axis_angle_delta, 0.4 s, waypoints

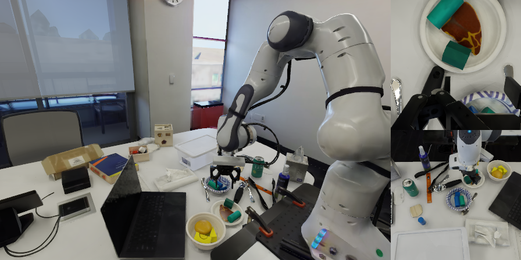R 428 -21 97, -16 9 -98, 70 71 -5, 71. Camera -69 565 673, 73 -58 -36, -61 -79 3

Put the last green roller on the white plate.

position: 9.7 -3.6 -1.5; rotation: -0.06 -0.13 -0.99 33.0; gripper: 7.0
